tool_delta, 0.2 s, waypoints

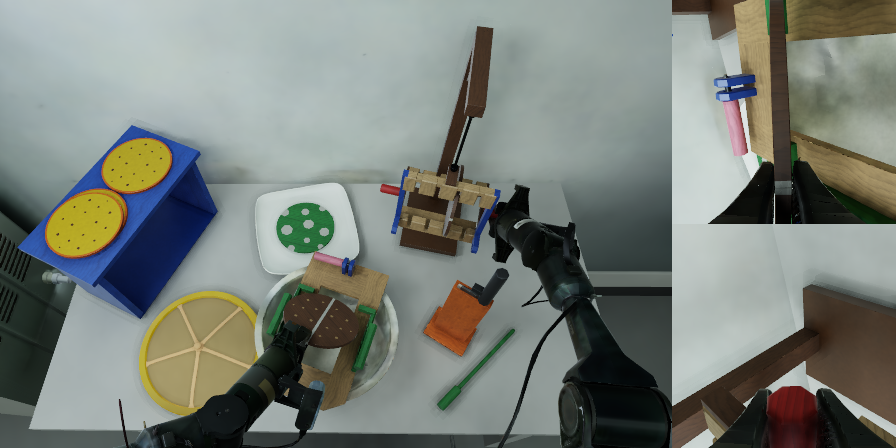R 302 756 471, -3 68 74, -22 71 -66, 17. L -72 759 230, 40 56 72, -29 83 -49, 6. Camera 944, -2 86 51, 100 2 0

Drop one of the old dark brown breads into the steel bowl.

R500500500500500500483 L503501506501503501494
